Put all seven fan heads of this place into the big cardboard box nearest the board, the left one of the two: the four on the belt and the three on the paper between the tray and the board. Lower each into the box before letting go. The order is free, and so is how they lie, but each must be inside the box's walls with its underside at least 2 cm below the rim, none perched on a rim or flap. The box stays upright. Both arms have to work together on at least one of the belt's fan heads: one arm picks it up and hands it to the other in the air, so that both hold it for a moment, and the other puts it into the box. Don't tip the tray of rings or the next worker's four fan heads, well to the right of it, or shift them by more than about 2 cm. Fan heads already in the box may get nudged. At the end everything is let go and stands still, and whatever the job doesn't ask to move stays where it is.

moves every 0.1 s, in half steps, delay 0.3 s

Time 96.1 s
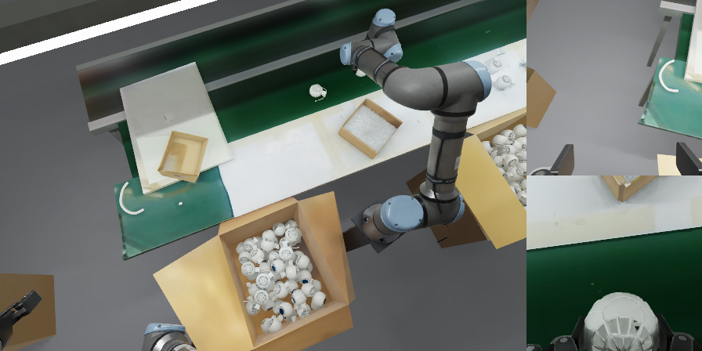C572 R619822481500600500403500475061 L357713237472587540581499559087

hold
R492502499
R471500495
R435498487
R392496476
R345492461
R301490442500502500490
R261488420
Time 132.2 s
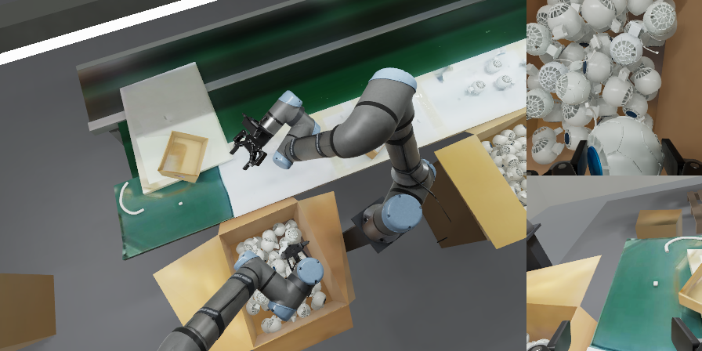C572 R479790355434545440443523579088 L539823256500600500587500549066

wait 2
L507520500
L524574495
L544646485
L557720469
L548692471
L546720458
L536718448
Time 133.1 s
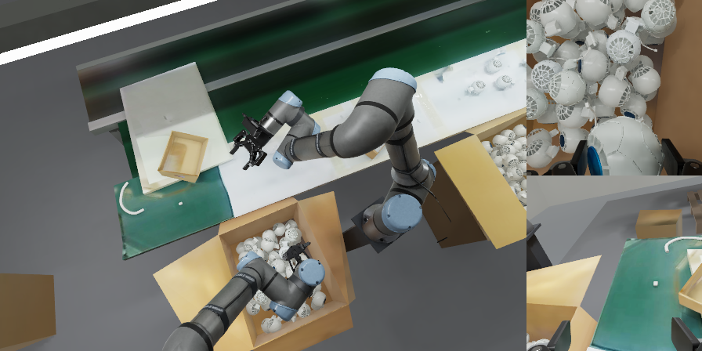C572 R479790355434545440443523579088 L542830255500600500587499549066

L527692450
L517642460
L508590471
L502550483
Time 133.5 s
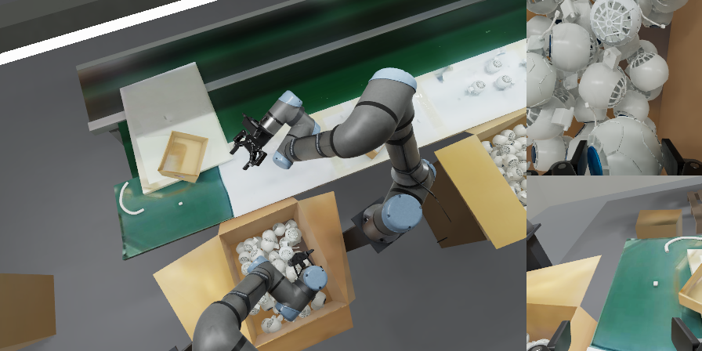C572 R479790355434545440443523579088 L548856251500600500587499549066

L501526492
L501514494
L500508497
L500506497
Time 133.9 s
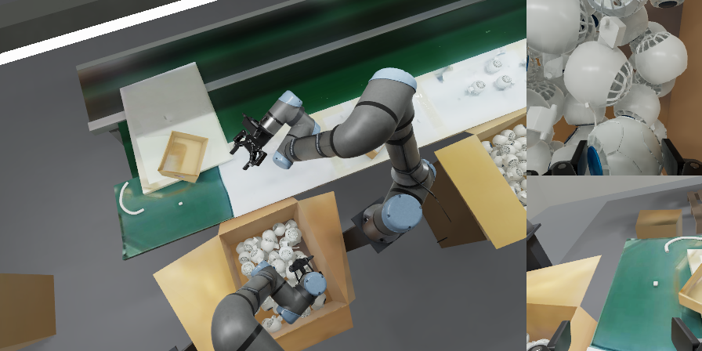C572 R479790355434545440443523579088 L549869247500600500587499549066

hold
hold
hold
hold
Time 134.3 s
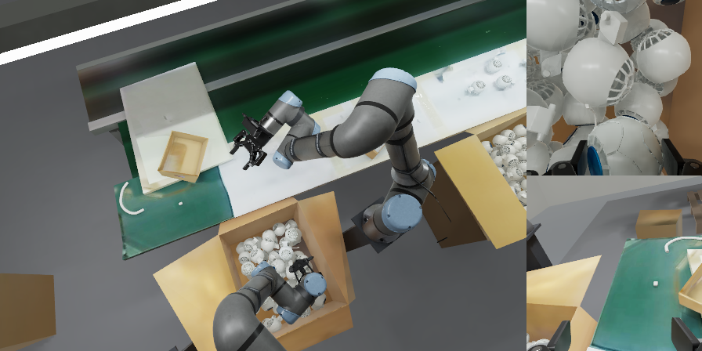C572 R479790355434545440443523579088 L549870247500600500587500549066

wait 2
L498498501500500500521
L498496501500500500521
L498496501500500500521
L498496501500500500521
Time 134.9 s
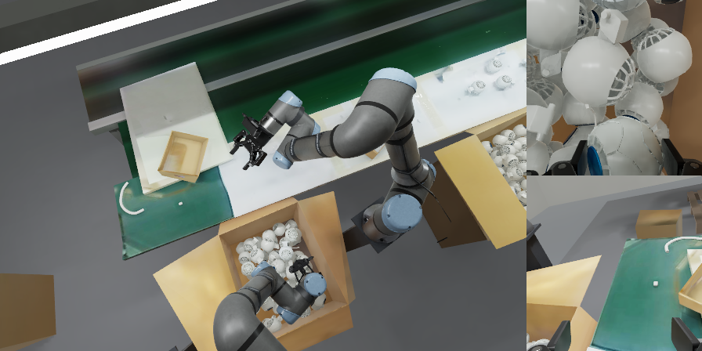C572 R479790355434545440443523579088 L549871246500600500587500549066

L501496502500500500519
hold
hold
hold
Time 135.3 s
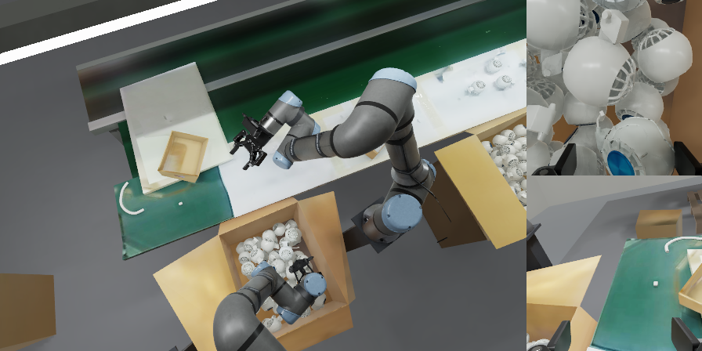C572 R479790355434545440443523579088 L549870246500600500587500549085

hold
L497478502
L485422504
L467346503
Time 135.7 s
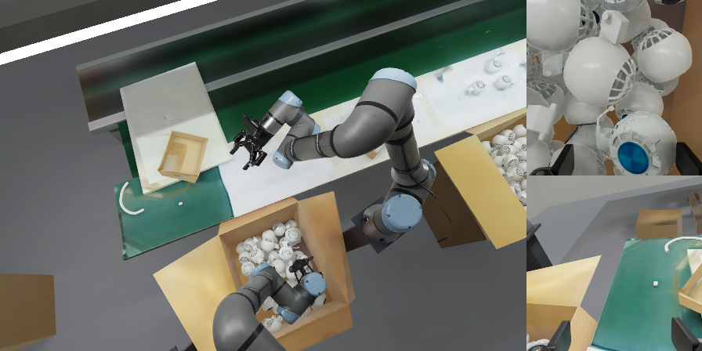C572 R479790355434545440443523579088 L549870247500600500587500549087

L441280495
L420242483
L430292480
L425310471
L437356470
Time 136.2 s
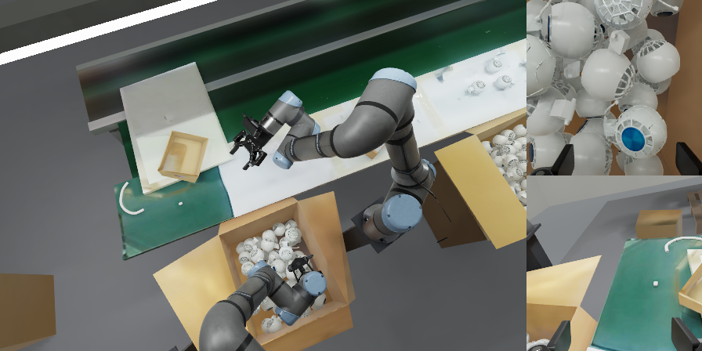C572 R479790355434545440443523579088 L546854247500600500587500549087

L452402476
L468440484
L482470489
L491486494
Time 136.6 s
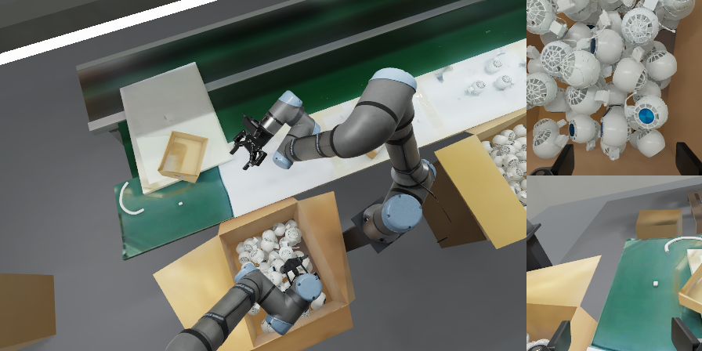C572 R479790355434545440443523579088 L538830245500600500587500549087

L495494496
L496498498
hold
hold
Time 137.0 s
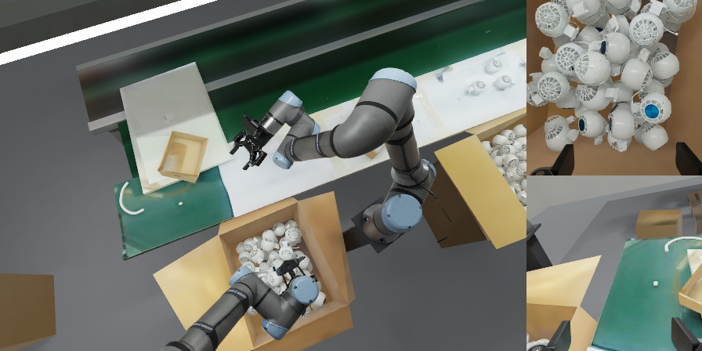C572 R479790355434545440443523579088 L535824243500600500587500549087

hold
hold
hold
hold
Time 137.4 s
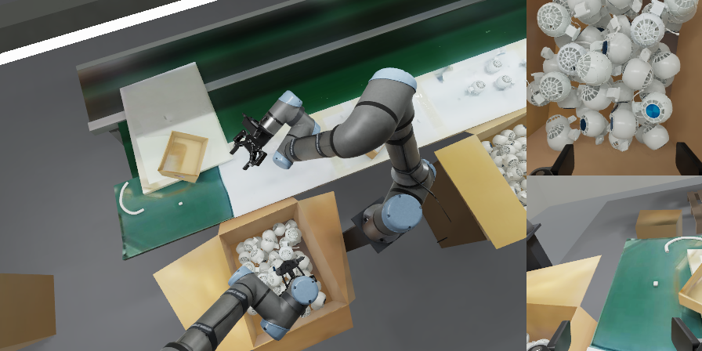C572 R479790355434545440443523579088 L535824243500600500587500549087

hold
hold
hold
hold
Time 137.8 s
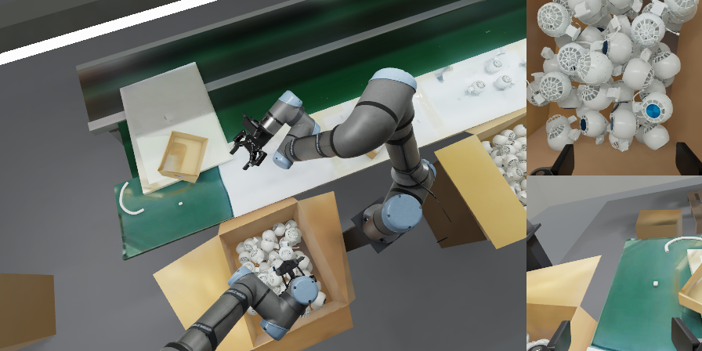C572 R479790355434545440443523579088 L535824243500600500587500549087

hold
hold
hold
hold
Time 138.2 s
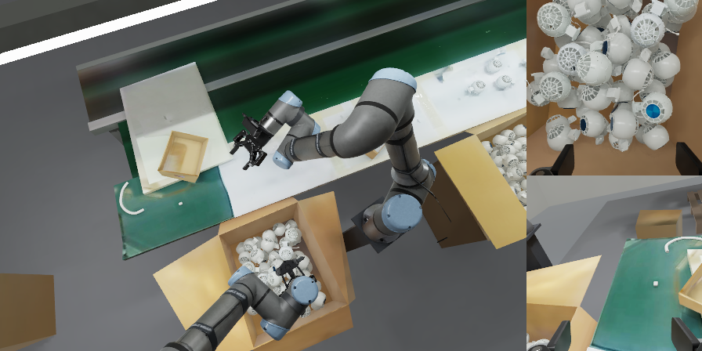C572 R479790355434545440443523579088 L535824243500600500587500549087

hold
hold
hold
hold
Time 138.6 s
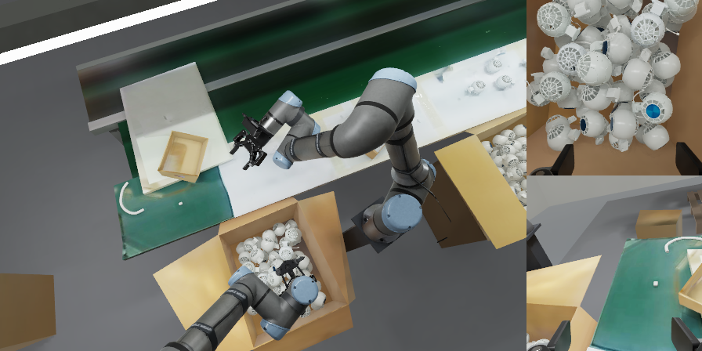C572 R479790355434545440443523579088 L535824243500600500587500549087

done
